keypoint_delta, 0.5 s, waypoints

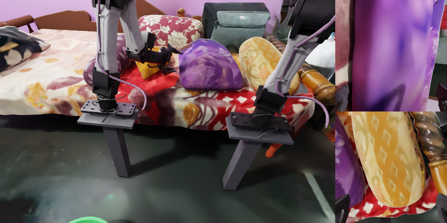R 467 138 679, 19 86 48, 93 -1 -36, 88. L 55 365 827, 88 31 36, 29 -95 9, 89. Camera 875, 1 65 76, 100 -2 0

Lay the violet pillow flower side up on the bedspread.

R500500500496500502504500499 L460426495500519501480503526
